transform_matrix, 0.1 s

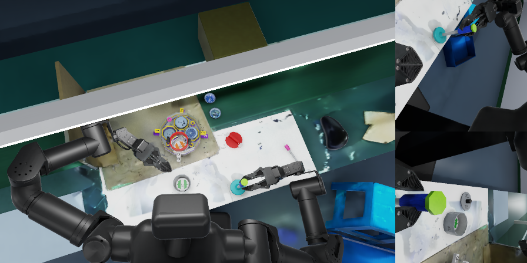R 240 -250 144, -29 83 -48, 94 33 -1, 24. L 266 78 255, -44 -75 -50, -86 50 0, 0. Camera 76 -48 1329, 32 1 -95, 6 -100 1
right matrix: -0.152 0.945 -0.290 0.240 0.457 0.328 0.827 -0.250 0.876 -0.007 -0.482 0.144; gripper: 0.024
left matrix: -0.251 -0.864 -0.437 0.266 -0.431 0.504 -0.749 0.078 0.867 0.000 -0.499 0.255; gripper: 0.000

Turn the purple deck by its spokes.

right matrix: -0.153 0.946 -0.286 0.242 0.453 0.325 0.830 -0.249 0.878 -0.002 -0.478 0.135; gripper: 0.000
left matrix: -0.253 -0.863 -0.437 0.265 -0.430 0.505 -0.748 0.078 0.867 -0.001 -0.499 0.255
